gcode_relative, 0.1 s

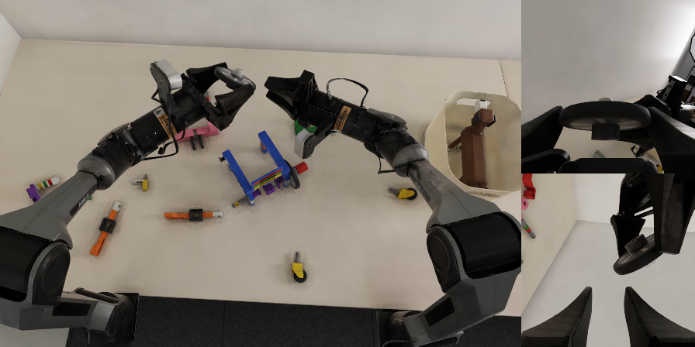R 406 -2 282, 42 90 -8, -2 10 100, 29. L 399 70 316, 64 -77 2, -73 -60 32, 79. Camera -3 0 878, 37 2 -93, 6 -100 0

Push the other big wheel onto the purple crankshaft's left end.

T1 G91 G1 X-2.3 Y0.4 Z0.9 A3.6 B5.7 C-0.6 S27.7
T2 G91 G1 X-0.7 Y-0.8 Z-0.2 A0.0 B0.0 C0.0 S39.1
